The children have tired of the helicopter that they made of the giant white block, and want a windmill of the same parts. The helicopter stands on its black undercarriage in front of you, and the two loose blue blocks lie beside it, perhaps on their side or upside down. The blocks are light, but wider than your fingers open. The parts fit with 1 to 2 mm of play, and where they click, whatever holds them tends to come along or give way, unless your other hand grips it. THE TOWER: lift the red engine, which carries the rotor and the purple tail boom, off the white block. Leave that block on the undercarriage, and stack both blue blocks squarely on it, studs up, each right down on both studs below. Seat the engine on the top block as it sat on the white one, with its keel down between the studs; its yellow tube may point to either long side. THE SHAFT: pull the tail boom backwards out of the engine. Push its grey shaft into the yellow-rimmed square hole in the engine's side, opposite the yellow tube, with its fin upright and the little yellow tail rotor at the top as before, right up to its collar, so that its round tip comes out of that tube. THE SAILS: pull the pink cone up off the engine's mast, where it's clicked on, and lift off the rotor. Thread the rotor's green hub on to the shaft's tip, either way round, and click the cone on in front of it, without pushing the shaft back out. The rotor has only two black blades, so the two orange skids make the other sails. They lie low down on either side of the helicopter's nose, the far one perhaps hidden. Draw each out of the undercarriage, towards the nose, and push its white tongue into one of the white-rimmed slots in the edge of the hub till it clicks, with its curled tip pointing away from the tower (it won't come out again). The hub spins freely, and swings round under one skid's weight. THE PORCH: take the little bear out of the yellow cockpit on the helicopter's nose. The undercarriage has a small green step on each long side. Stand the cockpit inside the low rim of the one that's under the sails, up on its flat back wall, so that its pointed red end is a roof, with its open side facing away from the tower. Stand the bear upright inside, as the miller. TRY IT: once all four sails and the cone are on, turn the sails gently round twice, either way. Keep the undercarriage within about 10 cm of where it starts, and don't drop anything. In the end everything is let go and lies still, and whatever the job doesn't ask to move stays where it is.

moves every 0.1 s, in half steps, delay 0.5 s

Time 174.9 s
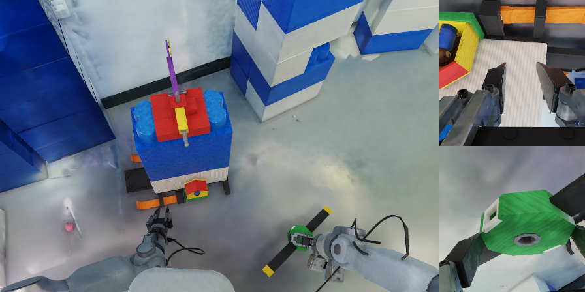C567 R576824307477593528403474505082e627679247 L457864344503568574401514491030e382775252

R461490512500482490490 L453504539497494495500
R444486514500478490490 L430504550496490499500
R463490510501486494490 L455496539500494500500
R463494508501486494490 L461500541502496498500
R461496512501482488490 L457510548498494498500
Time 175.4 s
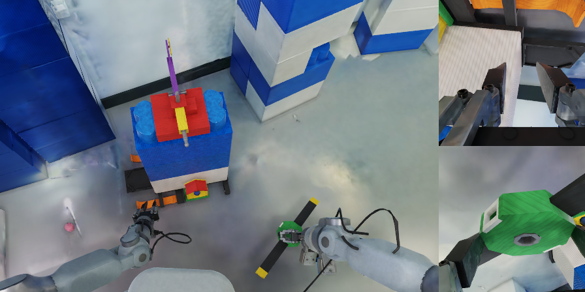C567 R568821309479595524402481491082e626680252 L447865349505570571403519488030e377769252

R446492515503480486490 L442510561500490498500
R463496508502486492490 L462502545502494498500
R464500505502488492490 L470508543
R463502510503486484490 L470514555501498496500
R448500513504482482490 L458512571503494497500
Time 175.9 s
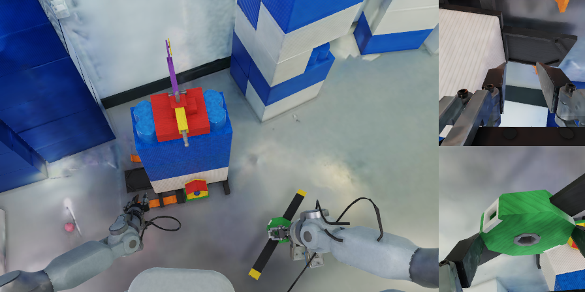C567 R556818313485596522404491475082e621679265 L433867360501572569404520481030e376767255

R464500506502488490490 L467508548
R466502507504490491490 L477512548502498498500
R465506509505490485490 L479520559
R453506508506486483490 L470520571503500497500
R469506503504490489490 L477510550
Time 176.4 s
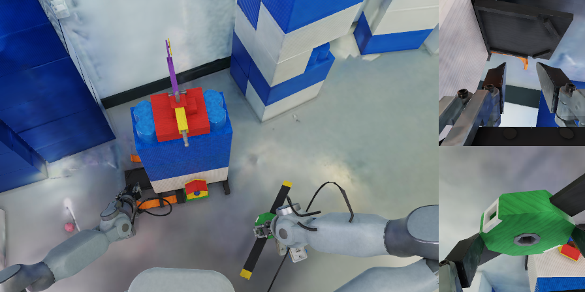C567 R548818315493597523407502464082e611677281 L426870371501572570405523479030e378768258

R471508504504492489490 L479512540
R472510504505494485490 L491516541502502498500
R468508505507492487490 L491514541
R474508507506494489490 L485514532502502500500
R483506504504496491490 L493510525
